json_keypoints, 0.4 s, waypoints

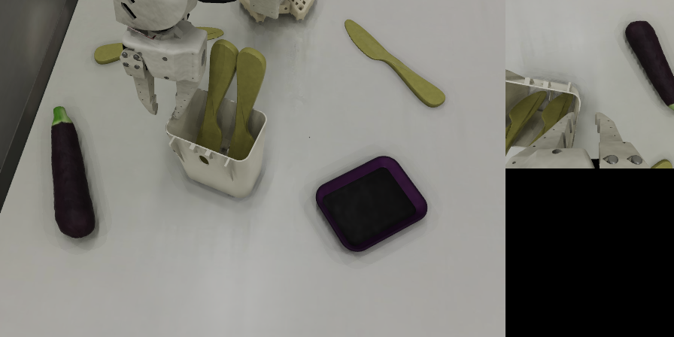R 231 -129 118, 23 -12 -97, -24 -97 7, 17. Camera 479 -40 495, -43 0 -90, 2 100 -1
{"arm": {"points": [203.2, -114.0, 233.4, 235.4, -110.7, 116.3, 226.2, -146.9, 118.7]}}

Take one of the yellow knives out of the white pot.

{"arm": {"points": [140.2, -85.3, 290.5, 203.0, -93.1, 185.7, 187.1, -139.1, 191.0]}}
